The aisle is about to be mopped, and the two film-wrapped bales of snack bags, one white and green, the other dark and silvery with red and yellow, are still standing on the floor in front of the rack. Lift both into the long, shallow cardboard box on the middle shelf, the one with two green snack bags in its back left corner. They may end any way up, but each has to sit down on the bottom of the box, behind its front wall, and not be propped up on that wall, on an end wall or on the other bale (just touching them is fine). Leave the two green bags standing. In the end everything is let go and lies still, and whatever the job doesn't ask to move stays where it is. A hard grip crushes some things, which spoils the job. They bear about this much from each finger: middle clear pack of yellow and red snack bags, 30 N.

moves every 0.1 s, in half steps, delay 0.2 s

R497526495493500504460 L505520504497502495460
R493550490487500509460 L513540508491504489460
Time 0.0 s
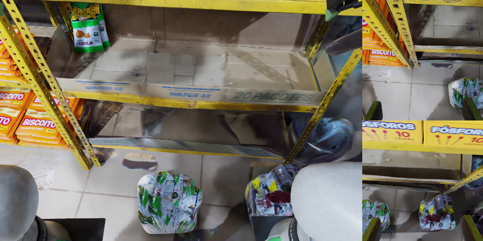C554 R581579367499587549600500503091e570537217 L403578365502587549600497501090e420535216

R491570487480498513460 L519556511487506484460
R490568488480498513460 L520554516488506486460
R487568484480498513460 L519554511488508486460
R492542491488498508460 L512534507494504492460
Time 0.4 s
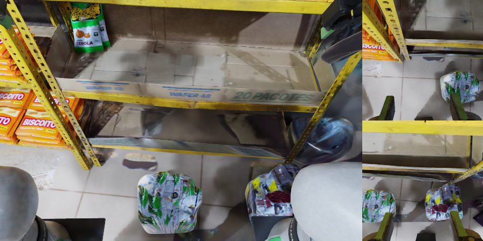C554 R580589365493591540600507503063e571535219 L406586366510590542599490499061e417531220

R490542488489498509460 L512534504493504490460
R486552483484498513464 L517544501490504488464
R482572476478498514474 L523562502487506484474
R489542491487498509484 L513534508494502492484
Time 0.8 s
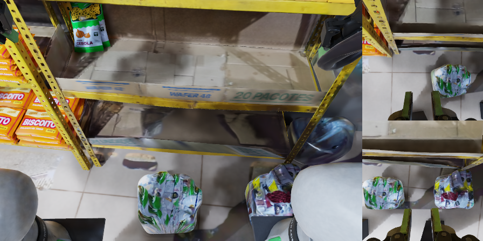C554 R578600362486594530599514503022e573531223 L409595367518592536598482497021e413527225

R487538487489498509494 L514534503494502492494
R482550481486498514500 L519544497490504488500
R478570474479498516500 L526564500485506484500
R486540490488498508500 L514536507493502490500
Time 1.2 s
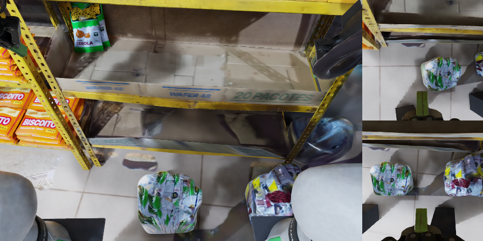C554 R575610358478596519597522501001e576527228 L412604367526592529597474496000e410523231

R483536489489498509500 L516534502493502490500
R478548481486498514500 L521548491490502488500
R475566476481498518500 L527570490486504486500
R473562484482498517500 L524566496488502486500
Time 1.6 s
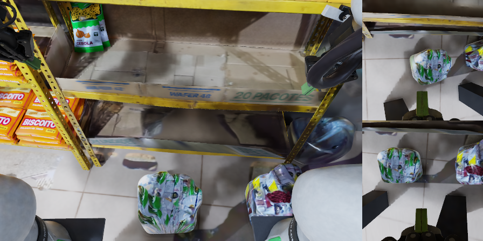C554 R571620354470595508595530500001e578522235 L416614366534592521594466496000e406519240

R471558485482498517500 L526562492487502484500
R470562484482498517500 L524566489487502484500
R482540495489498509500 L515542497492500491500
R482538495492500510500 L515540497493498493500
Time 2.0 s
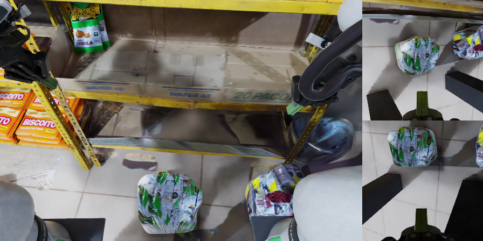C554 R565633349459591495591541496001e582516247 L421628364544589511590456499000e403514251

R479544490489500512500 L519548490491498489500
R472568483484500515500 L525572483487498487500
R483546497491500508500 L512546497493498493500
R484540501496502508500 L515538497494498494500
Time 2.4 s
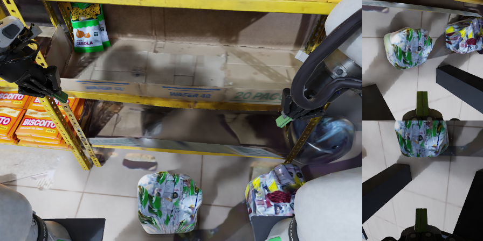C554 R561643346451586487587548492001e584512261 L425638361550586504586449504000e402512262

R481546496494504509500 L517548493492496491500
R476572492489504509500 L524574486489498491500
R484550501493502504500 L514548500495498496500
R484540505499504506500 L516538502495496496500
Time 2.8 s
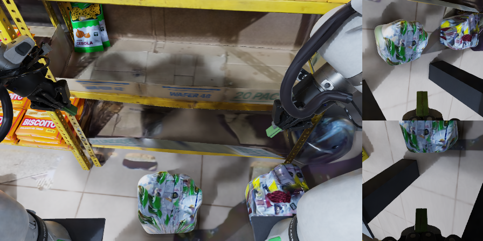C554 R557653345446582482584553487001e582510277 L429649358555583499583445509000e404510275

R482546498502506506500 L517548493494494494500
R478574488499506506500 L523574485491496497500
R486552497 L518548498
R483542504501504502500 L517538501497496499500
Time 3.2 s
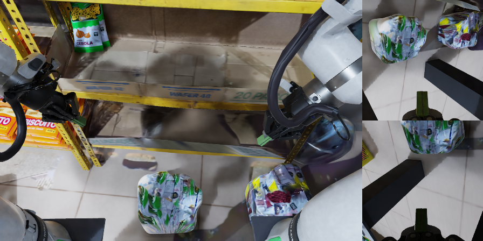C554 R553664344442579482581556484001e576511293 L432660357558582497581443514000e410510290

R481544496502508503500 L516548495498494497500
R476572482499508503500 L522574486494494499500
R484552491 L518550498
R482542502503504501500 L516540502499498498500
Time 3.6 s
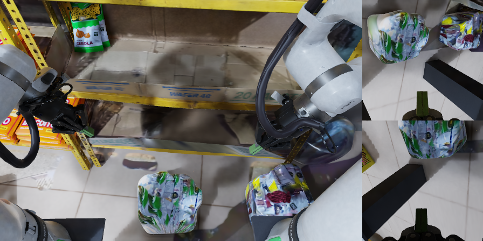C554 R550674343440579485580557480001e567514308 L436670355558581496580443519000e420514304

R482544498504506502500 L513548494498496497500
R478570481503506501500 L517576486497494499500
R486550490 L516552499
R485542503503504501500 L514542500500496500500
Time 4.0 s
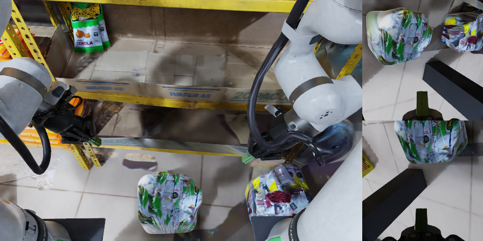C554 R546684341439578487579558478001e559521320 L439681353559581495579443523000e428520317

R482544502504508502500 L509550496
R478570493506508501500 L515576490499496498500e521562568
R485550496 L512554497e512544547
R484542505504502499500 L508544502
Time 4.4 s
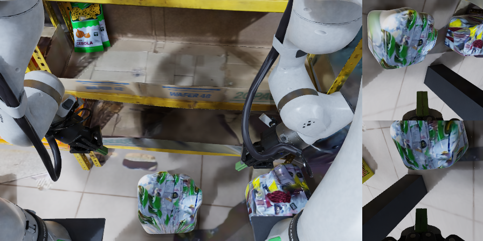C554 R544692340439578491578558476001e553528329 L441690352559581496579444525000e434527326

R483546507504504499500 L508550497500496500500
R479572497504506499500 L516576492
R485552496e494550538 L512554497
R487542506506504501500e500542529 L508544502502496499500
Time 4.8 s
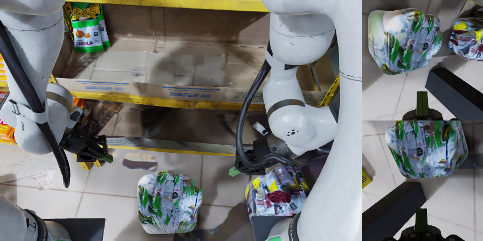C554 R540703340439579495577558476001e549538337 L443701350559581497578444527000e437537335

R488546510506506501500 L506550498
R482572502506506498500 L511576491502496499500
R483554497 L508554497
R487544506504502499500 L508546502
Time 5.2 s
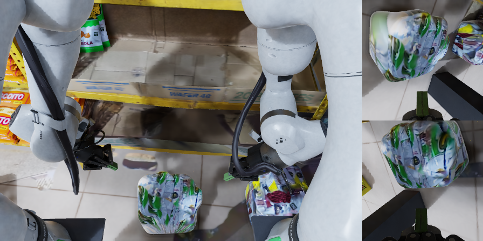C554 R538713341438579499576559475001e547548345 L445712349559581498578444529000e440547342

R488548510506504501500 L507552500503498501500
R484568505504504499500 L508574494503496501500
R489554498504502499500 L506554494e495552522
R491534508 L506534501e488532515
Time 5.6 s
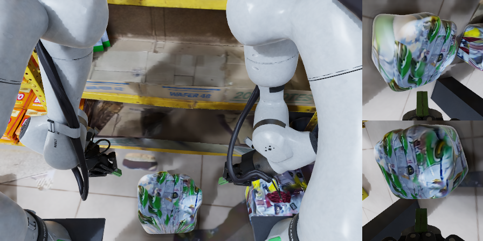C554 R534726341439579503576560475001e543560350 L447726348559581499577444530000e442560348

R494528509504504499500 L502528503
R493536504 L503538498502498499500
R493534500 L503534498
R495522503503502501500 L504522499
